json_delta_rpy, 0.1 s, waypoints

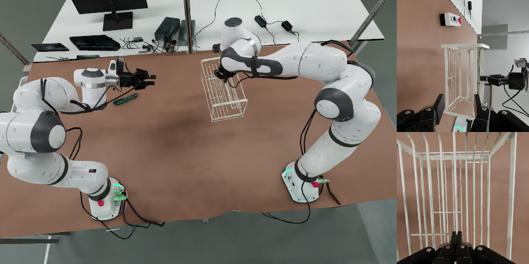R 465 -159 290, 0 0 -100, 11 -99 0, 3. L 473 218 327, 15 -93 -34, 3 -34 94, 45. Camera -289 27 1229, 44 -2 -90, -8 -100 -2

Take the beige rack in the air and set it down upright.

{"right": {"position": {"x": -1.8, "y": 76.8, "z": 0.0}, "rotation": {"roll": -0.3, "pitch": 0.1, "yaw": 1.7}, "grip": 0.00}, "left": {"position": {"x": -17.1, "y": -66.6, "z": -38.7}, "rotation": {"roll": -14.7, "pitch": -1.3, "yaw": 1.5}, "grip": 0.52}}
